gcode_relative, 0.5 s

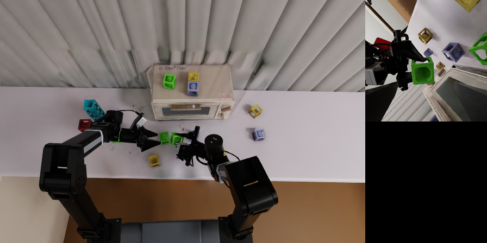R 341 -32 139, 50 80 -32, -78 25 -57, 45. L 339 56 156, 0 -94 -34, 67 25 -70, 84. Camera 56 -47 960, 41 -1 -91, -1 -100 0

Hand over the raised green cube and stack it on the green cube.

T1 G91 G1 X-1.1 Y12.7 Z0.6 A0.0 B-2.0 C2.3 S24.8
T2 G91 G1 X-0.1 Y-2.9 Z-0.1 A-1.2 B0.3 C0.7 S83.8
